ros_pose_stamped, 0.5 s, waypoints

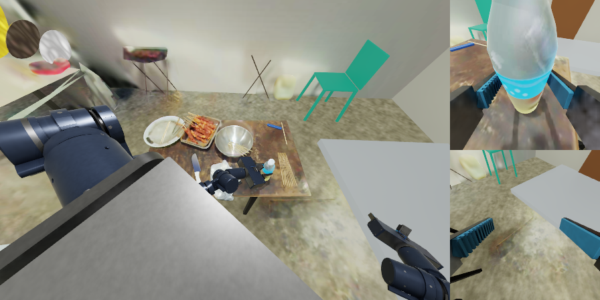R 648 -397 139, 76 2 -65, 2 -100 -1, 92. L 558 118 105, 81 -41 -42, -45 -89 0, 57. Base. Head 41 56. Camera 133 54 821, 42 37 -83, 66 -75 0
right_pose: {position: {x: 0.6480, y: -0.3975, z: 0.1385}, orientation: {x: -0.908, y: -0.006, z: -0.419, w: 0.008}}
right_gripper: {position: 0.0917}
left_pose: {position: {x: 0.5584, y: 0.1178, z: 0.1050}, orientation: {x: 0.821, y: -0.196, z: 0.521, w: 0.127}}
left_gripper: {position: 0.0570}
base: {forward: 0.0000, left: 0.0000, turn_left: 0.000}
head: {pan: 0.718, tilt: 0.970}

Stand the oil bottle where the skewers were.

left_pose: {position: {x: 0.5569, y: 0.1202, z: 0.1080}, orientation: {x: 0.819, y: -0.197, z: 0.523, w: 0.127}}
left_gripper: {position: 0.0895}
head: {pan: 0.716, tilt: 0.968}
